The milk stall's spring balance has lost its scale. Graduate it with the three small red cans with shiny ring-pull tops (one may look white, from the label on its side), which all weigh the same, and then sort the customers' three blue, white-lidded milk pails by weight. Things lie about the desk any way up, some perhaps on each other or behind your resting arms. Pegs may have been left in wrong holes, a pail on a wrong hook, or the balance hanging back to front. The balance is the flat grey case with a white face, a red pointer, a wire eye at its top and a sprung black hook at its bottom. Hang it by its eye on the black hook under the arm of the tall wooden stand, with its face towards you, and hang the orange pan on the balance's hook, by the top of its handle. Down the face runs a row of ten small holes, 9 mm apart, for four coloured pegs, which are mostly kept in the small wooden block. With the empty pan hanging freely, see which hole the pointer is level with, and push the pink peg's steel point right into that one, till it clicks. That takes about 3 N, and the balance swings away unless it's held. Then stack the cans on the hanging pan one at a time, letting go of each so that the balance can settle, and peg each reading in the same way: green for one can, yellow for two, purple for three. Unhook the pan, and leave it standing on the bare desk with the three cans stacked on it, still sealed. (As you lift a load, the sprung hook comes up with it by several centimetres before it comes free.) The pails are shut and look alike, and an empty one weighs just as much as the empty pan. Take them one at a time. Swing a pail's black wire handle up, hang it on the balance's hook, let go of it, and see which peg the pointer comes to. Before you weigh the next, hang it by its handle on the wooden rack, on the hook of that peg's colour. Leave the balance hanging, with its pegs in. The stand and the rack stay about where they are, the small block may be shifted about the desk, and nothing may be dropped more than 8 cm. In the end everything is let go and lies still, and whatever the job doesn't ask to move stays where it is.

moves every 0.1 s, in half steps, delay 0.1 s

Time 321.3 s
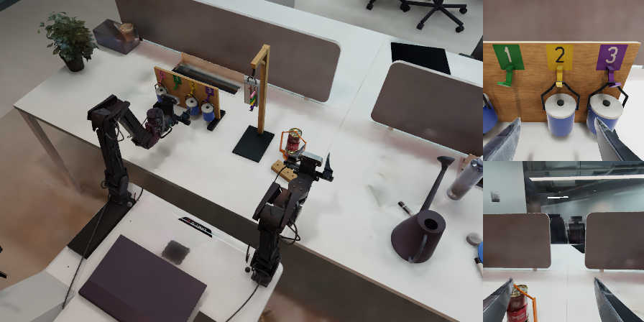C553 R566742446541478589591500458083 L440768527543513589590500457074

hold
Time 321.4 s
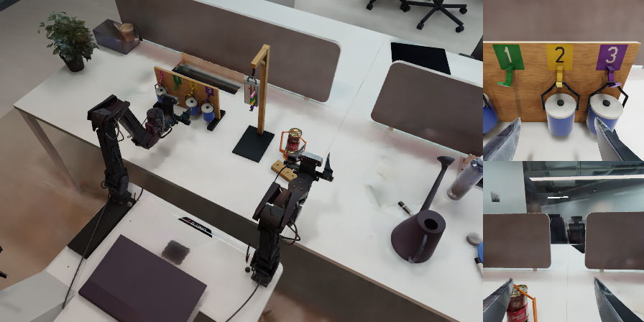C553 R566742446541478589591500458083 L440768527543513589590500457074

done
